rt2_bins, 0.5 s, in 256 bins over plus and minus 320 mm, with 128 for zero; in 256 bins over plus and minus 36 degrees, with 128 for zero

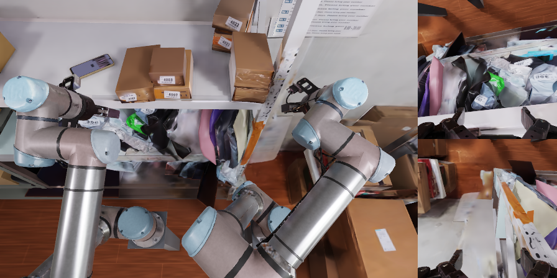R 373 -328 532, 50 0 -86, -4 100 -3, 88. L 324 369 563, 48 -11 -87, 19 98 -2, 88. Camera -132 23 1186, 49 -2 -87, 0 -100 2

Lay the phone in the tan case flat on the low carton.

0 128 128 128 128 128 128 0 166 159 136 123 112 55 0
